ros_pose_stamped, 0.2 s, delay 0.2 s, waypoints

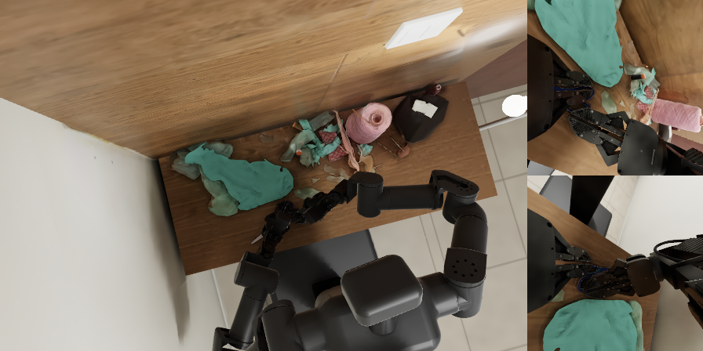R 240 84 22, -24 59 -77, 93 37 -1, 7. L 293 117 21, 53 -47 -71, -67 -74 -1, 11. Camera 336 184 1496, 6 -1 -100, -26 -97 0
right_pose: {position: {x: 0.2404, y: 0.0841, z: 0.0223}, orientation: {x: -0.531, y: -0.776, z: -0.187, w: 0.285}}
right_gripper: {position: 0.0074}
left_pose: {position: {x: 0.2926, y: 0.1174, z: 0.0206}, orientation: {x: 0.862, y: -0.334, z: 0.357, w: 0.133}}
left_gripper: {position: 0.0108}

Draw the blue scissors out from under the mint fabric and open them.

right_pose: {position: {x: 0.2382, y: 0.0834, z: 0.0248}, orientation: {x: -0.534, y: -0.774, z: -0.190, w: 0.281}}
right_gripper: {position: 0.0136}
left_pose: {position: {x: 0.2946, y: 0.1196, z: 0.0214}, orientation: {x: 0.862, y: -0.332, z: 0.357, w: 0.137}}
left_gripper: {position: 0.0169}
